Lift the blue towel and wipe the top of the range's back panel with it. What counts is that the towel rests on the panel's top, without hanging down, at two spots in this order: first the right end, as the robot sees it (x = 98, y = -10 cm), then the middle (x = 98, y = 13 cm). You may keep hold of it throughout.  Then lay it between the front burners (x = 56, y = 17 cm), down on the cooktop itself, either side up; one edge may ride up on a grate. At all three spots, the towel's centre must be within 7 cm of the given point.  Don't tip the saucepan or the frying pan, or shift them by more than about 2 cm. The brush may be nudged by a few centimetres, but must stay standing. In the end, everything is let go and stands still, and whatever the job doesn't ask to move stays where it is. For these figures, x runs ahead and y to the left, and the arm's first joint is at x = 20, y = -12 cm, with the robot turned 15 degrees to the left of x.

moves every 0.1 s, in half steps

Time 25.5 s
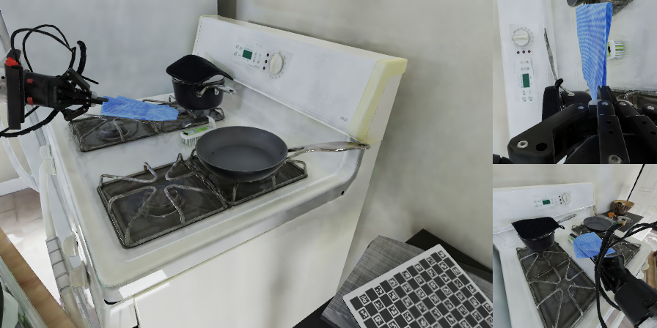C532 R414572432593527525474596494000e394463350

hold
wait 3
R506486500500500498499
R512472497502500496499
R533432491503500492499
R551400484505500488499
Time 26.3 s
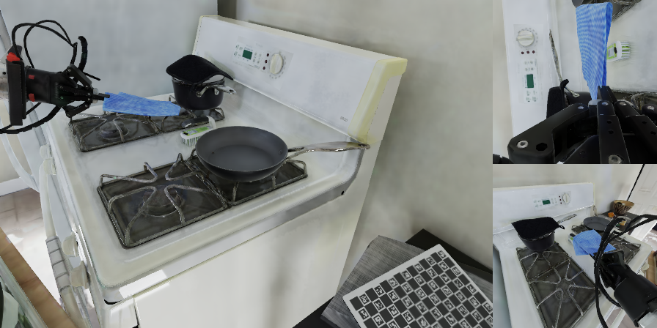C532 R416568432594525524476597494000e393462346

R576370476505498486499
R592352470507498485499
R612352467507496485499
R626358465507496485499
R638374468505498486499
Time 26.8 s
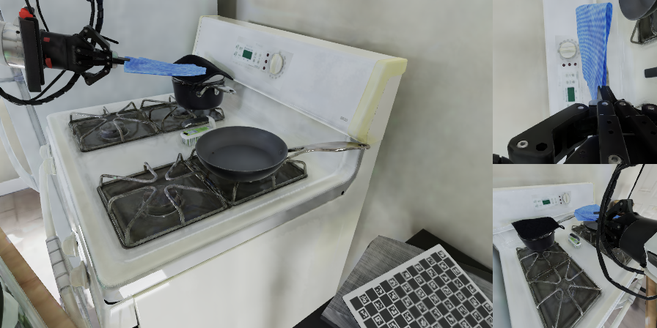C532 R435545429595517524483598497000e389455324

R646390474505500486499
R653406481503504488499
R656420489503506490499
R660434497503506492499
R663444505501506494499
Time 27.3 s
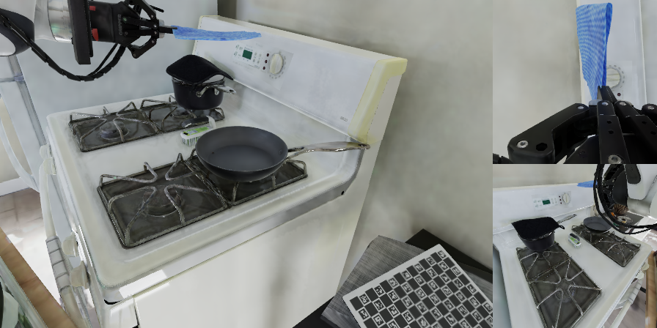C532 R465528425597510521489599500000e388454312

R668456514502506496499
R670466520502506498499
R675484528
R679500533
R684514537
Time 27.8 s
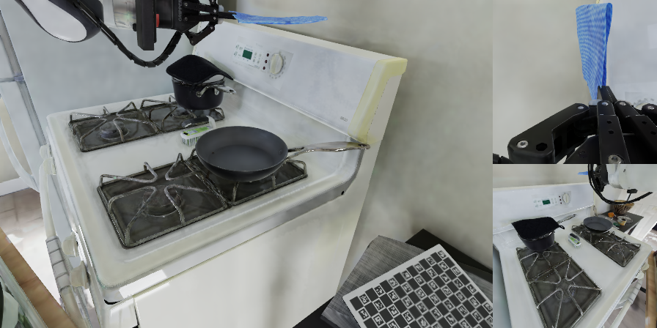C532 R496520423598509517491600501000e394454316

R688524541
R684534545
R683540549
R657558549
R631572549
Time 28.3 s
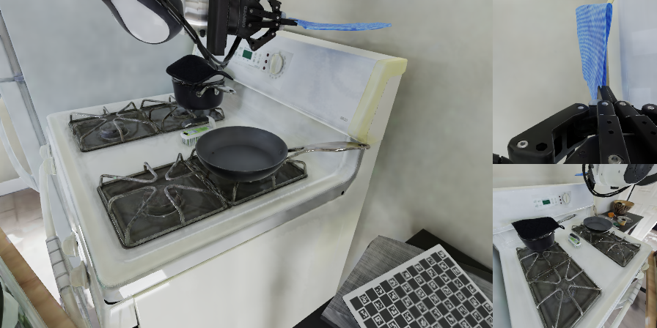C532 R525522424598509516491600499000e408456327

R592572547506498500499
R564562543506496500499
R539546537506496500499
R525534530506496500499
R516526525506498500499
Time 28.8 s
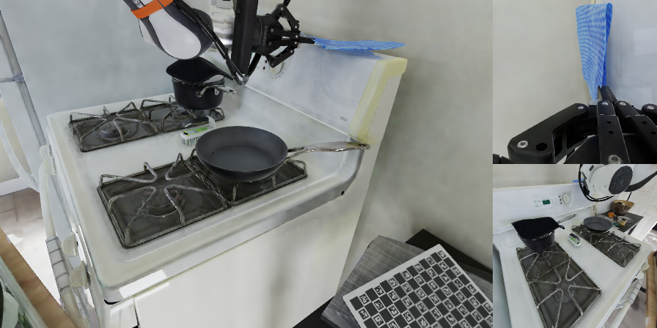C532 R536532428598510517490600499000e417460335

R512522521506498500499
R512520521506498498499
R512516519506498498499
R512516519506498498499
R510514519506498498499
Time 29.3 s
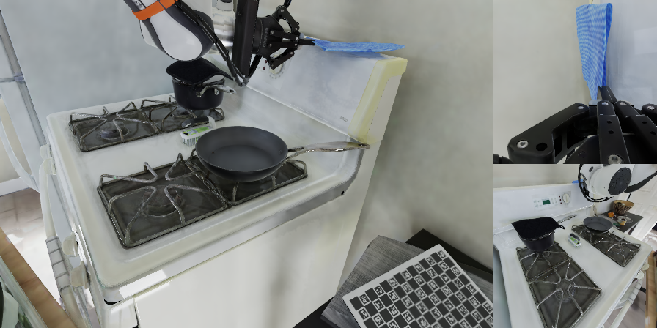C532 R536532428598510517490599499000e418460336

R510514519506498498499
R509514515
R507512511
R503510508
R498510504
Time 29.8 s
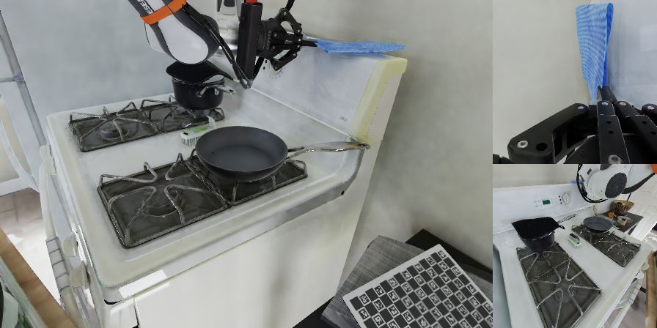C532 R538533430598508518492600502001e420461338

R496508502
R494508500
R494506500
R494504499
R496502498
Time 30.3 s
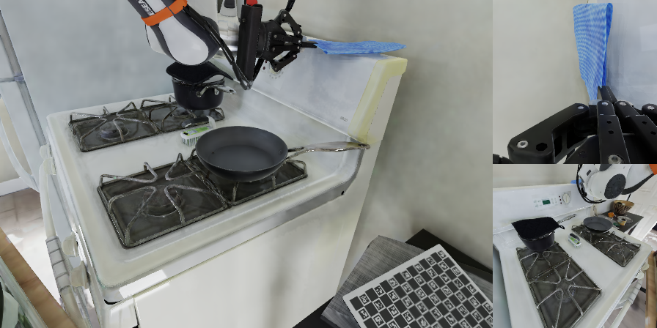C532 R538534430598508518492600501001e420461338

R496502498
R496502498
R490500505
R485498513
R471496535
R460494551
R448496571
R443496585
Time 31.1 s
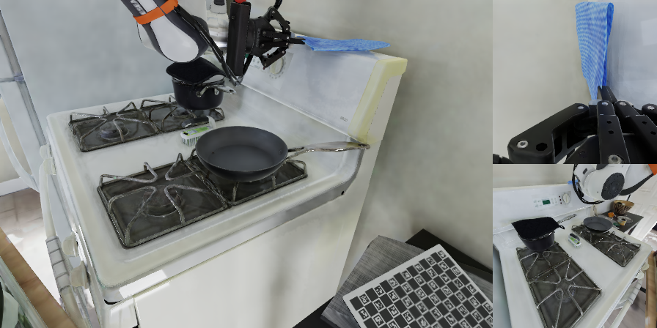C532 R531533438598508520491600503001e419462340

R444500593
R446500597496504500499
R448500597496506500499
R450500596496506500499
R450500596496506500499
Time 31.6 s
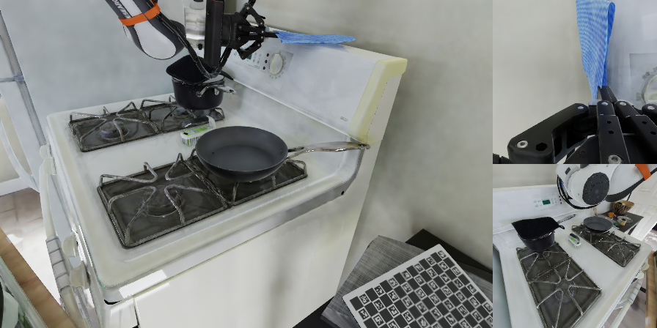C532 R519533454598508520491600503001e419465347

R450500596496504502499
R452500596496504502499
R454500594496506502499
R461500584496506500499
R468502575496506500499
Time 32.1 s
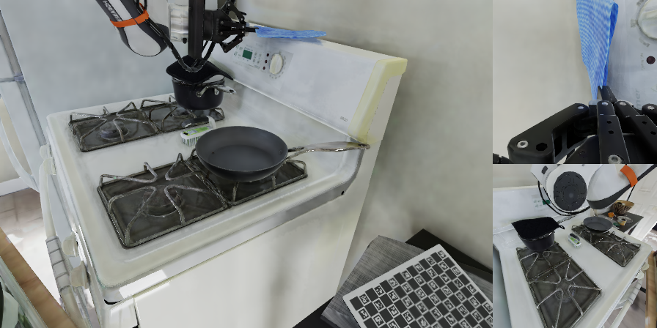C532 R506533473598508521491600503001e419470356

R480502554496506500499
R491500539496506502499
R500500522496506502499
R505498512496506502499
R506498503494506502499
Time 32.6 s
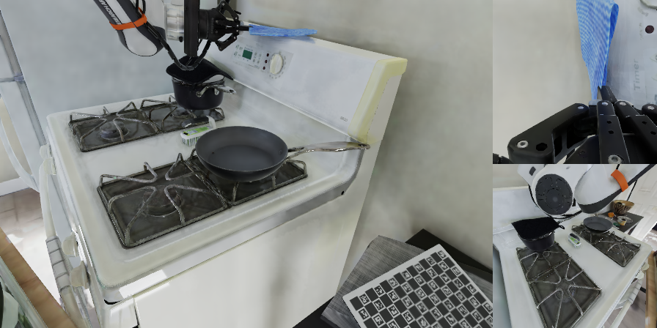C532 R503534479598507520492600503001e419473361

R508498501496506502499
R506498500496506502499
R506498500496504502499
R506498498496504502499
R506500498
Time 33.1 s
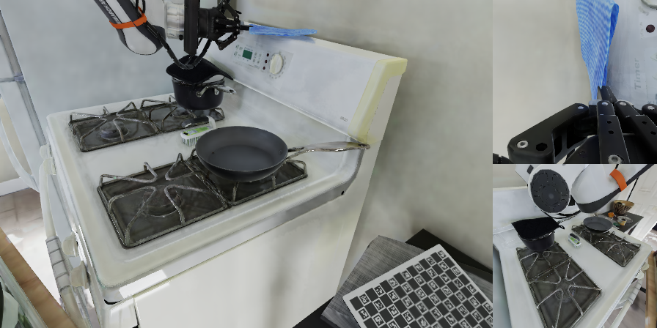C532 R503533479598509519491600502001e419474361

R506500498
R504502496
R504502496
R502502496
R502502496
R491492491
R481482488
R447472466500496502499
R413460449500494502499
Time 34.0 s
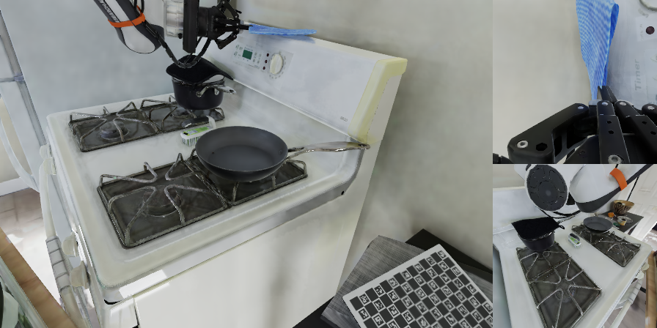C532 R502533479598510518490599502001e418473360

R375466422498486504499
R351476400498480504499
R342488383498476504499
R341498373500472506499
R345508370501468508499
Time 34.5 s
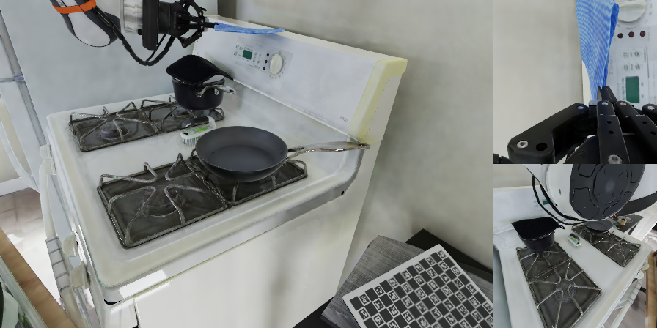C532 R477532467595514528486599497001e407462345

R349514368501466510499
R351522368501464512499
R355518368501466510499
R359524369501464508499
R361532373501464508499
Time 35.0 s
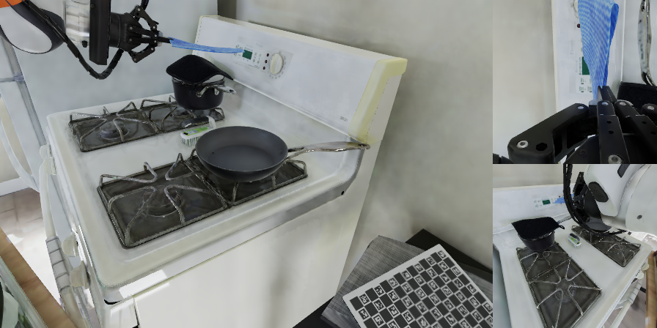C532 R450540449586523546479597489000e394455323

R369548378501464508499
R376560384501464508499
R385574391501464508499
R391584401503464508499
R404598412501468508499
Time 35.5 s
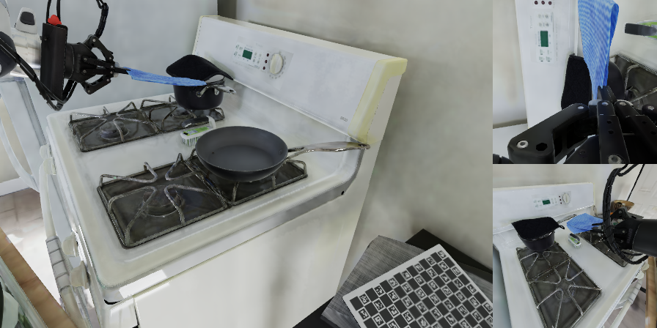C532 R427556432573531561476595481000e387455308

R413612423501474508499
R433622439499482508499
R446628456499488508499
R464624475500492506499
R473620488500494506499
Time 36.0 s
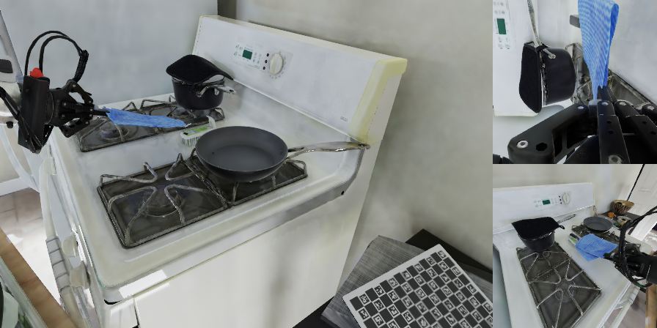C532 R417575421567536565473593475000e387454314

R480604498500494506499
R482588505502494506499
R485562513504496506499
R487542515504496506499
R489522515506494503499
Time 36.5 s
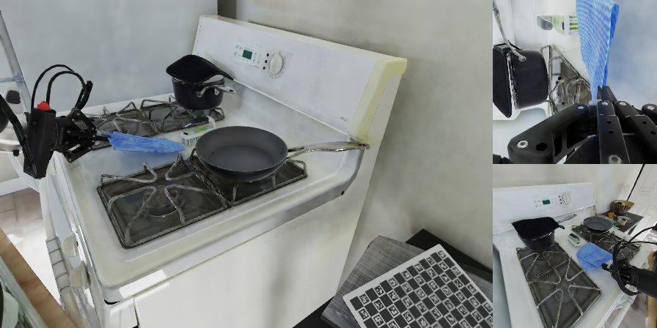C532 R416591419567539564472592473000e392457334

R489510513506494503499
R491504507506494505499
R491502507504494506499
R490502505504494506499
R490502505504494504499
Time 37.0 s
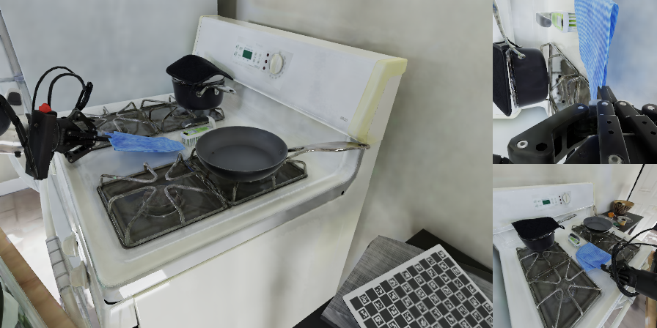C532 R415592421566538564472592474001e393458336

R492502503504496504499
R496502500
R498502498
R500502496
R502500496
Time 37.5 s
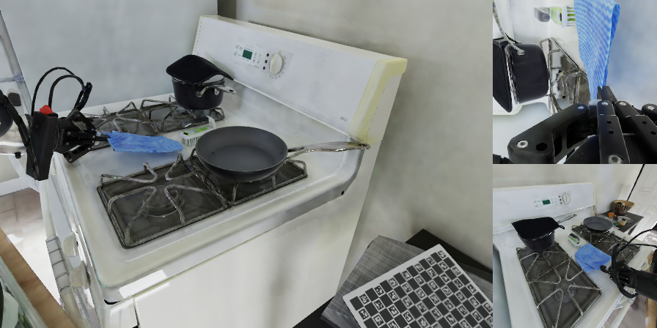C532 R414592421564538566471592475001e393458337

R502500496
R502500496
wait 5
R502494502496500502514
R504492502495500506511
R504496504485500513520
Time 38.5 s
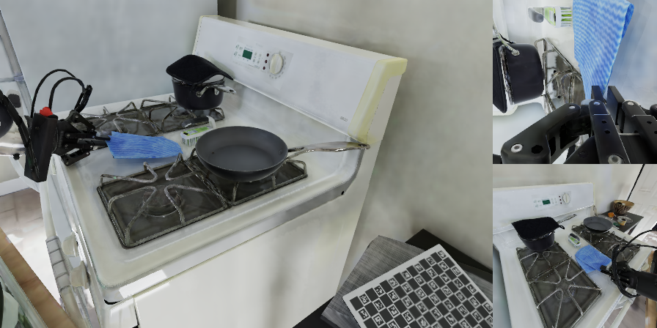C532 R413594420563541566468591473013e393457336

R508494505477498516511
R509500507470498521516
R507504509464498523506
R500510506462498527505
R494514502464498527500
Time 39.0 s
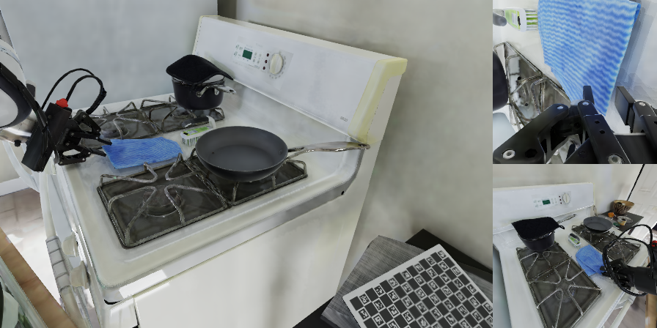C532 R413599418554564555454577456029e394456330

R486506495470498525500
R479498490474498520500
R477474488481496516500
R477452488487496511500
R485422489491496507500
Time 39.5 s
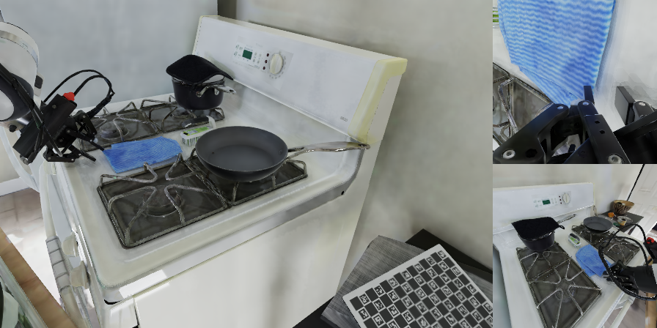C532 R408600415544578544444562445029e394455325

R493398489494496502500
R501380492498496502500
R505372494500496500500
R505384494502494498500
R501402494504494498500
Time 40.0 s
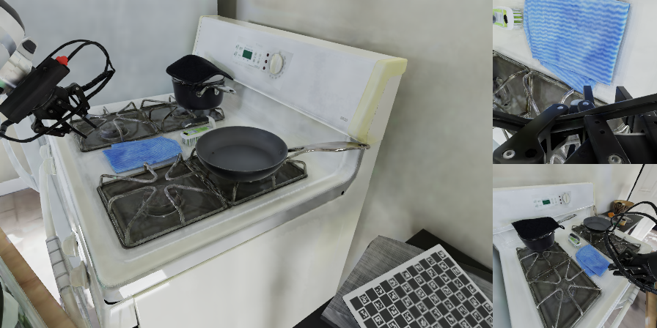C532 R407583415542581540441558444029e388455305

R501434492504494498500
R505460492502494496500
R507478493
R506486496
R504486500
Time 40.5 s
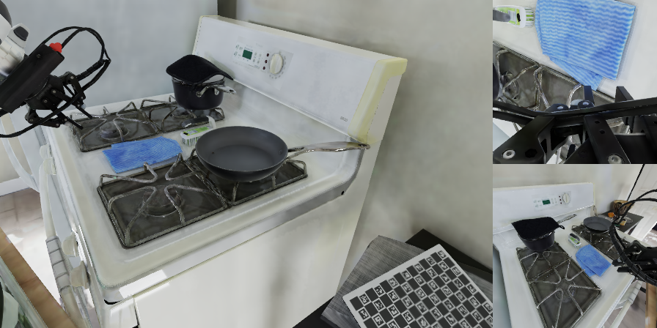C532 R407578414541581542443559443029e387456296

R504486502
R504486502
R504490502
R502494500
hold
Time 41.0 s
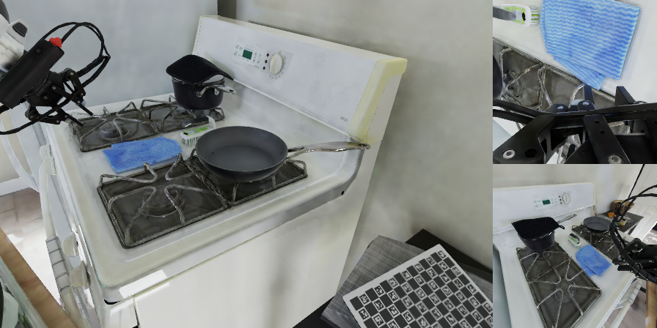C532 R407576414542580543444560443029e388456295

hold
hold
hold
hold
hold
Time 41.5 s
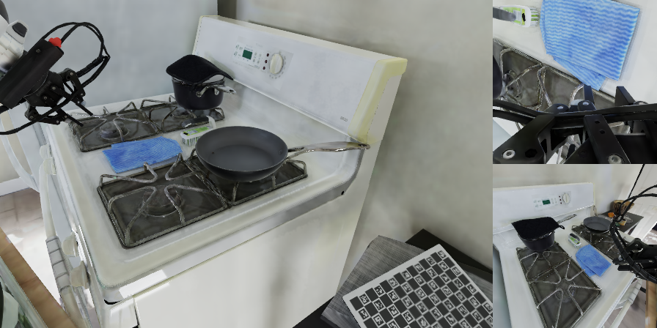C532 R407576414542580543444560443029e388456294

hold
hold
hold
hold
hold
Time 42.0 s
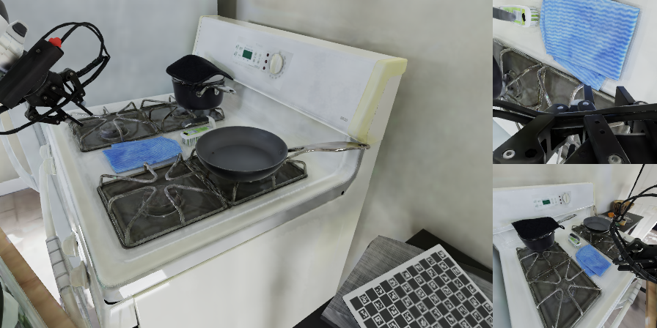C532 R407576414542580543444560443029e388456294

hold
hold
hold
hold
hold
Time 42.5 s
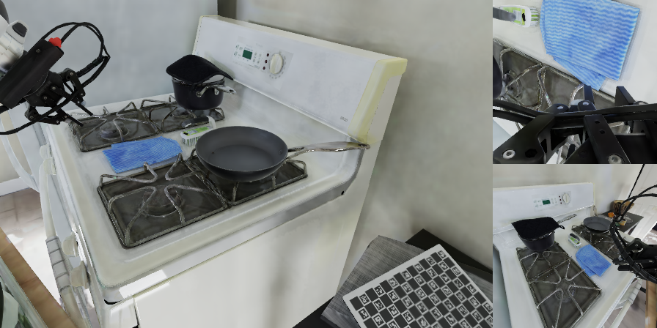C532 R407576414542580543444560443029e388456294

done
